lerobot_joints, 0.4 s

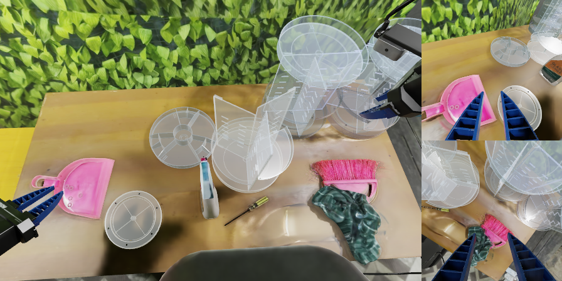R joints 5 -133 -25 -91 47 -78 66, 396 -338 343, 29 12 -95, 61 -79 9, 49. L joints 31 44 53 -126 -72 -70 -56, 298 355 191, 71 -51 -49, -49 -86 18, 27. Camera 128 5 754, 46 -3 -89, -6 -100 0
{"right_j1.pos": 4.9, "right_j2.pos": -132.8, "right_j3.pos": -25.3, "right_j4.pos": -91.0, "right_j5.pos": 46.7, "right_j6.pos": -77.6, "right_j7.pos": 66.3, "right_grip.pos": 48, "left_j1.pos": 30.8, "left_j2.pos": 44.4, "left_j3.pos": 52.8, "left_j4.pos": -126.3, "left_j5.pos": -72.3, "left_j6.pos": -69.6, "left_j7.pos": -55.6, "left_grip.pos": 26}

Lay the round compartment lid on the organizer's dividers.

{"right_j1.pos": 4.9, "right_j2.pos": -132.8, "right_j3.pos": -25.3, "right_j4.pos": -91.0, "right_j5.pos": 46.7, "right_j6.pos": -77.6, "right_j7.pos": 66.3, "right_grip.pos": 49, "left_j1.pos": 13.1, "left_j2.pos": 48.1, "left_j3.pos": 32.7, "left_j4.pos": -121.5, "left_j5.pos": -77.7, "left_j6.pos": -66.9, "left_j7.pos": -62.8, "left_grip.pos": 24}
